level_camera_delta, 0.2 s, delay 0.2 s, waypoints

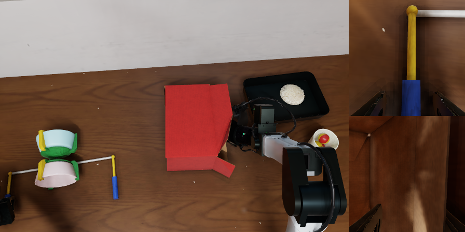R 131 867 402, -73 55 40, 62 79 4, 45. L -526 882 174, -12 77 62, 98 0 19, 41. Camera 896, -1 88 47, 100 1 0

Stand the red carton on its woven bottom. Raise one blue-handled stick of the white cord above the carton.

R502500502500501499501 L500498503501501499501
